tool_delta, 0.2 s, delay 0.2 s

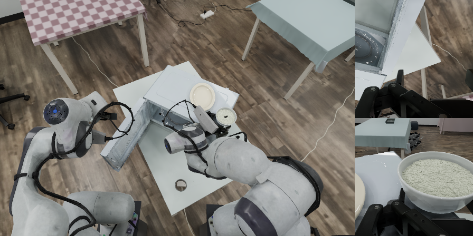R 246 907 517, 80 28 53, 56 0 -83, 83. L -307 784 463, 4 88 48, -100 0 7, 88. Camera 1177, 1 86 50, 100 -2 0

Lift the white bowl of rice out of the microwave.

R498501497500499499506 L500500500
